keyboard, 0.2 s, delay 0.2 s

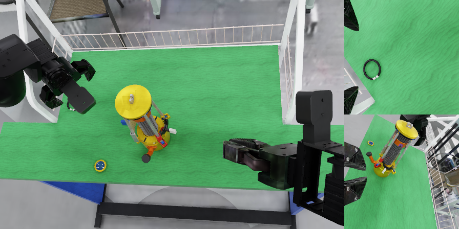R 10 644 206, -60 64 48, 80 54 27, 14. L -411 796 434, -16 97 19, -74 1 -67, 93. Camera 874, -15 91 39, 99 16 0

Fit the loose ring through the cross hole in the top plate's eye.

L> a2 f2 w1
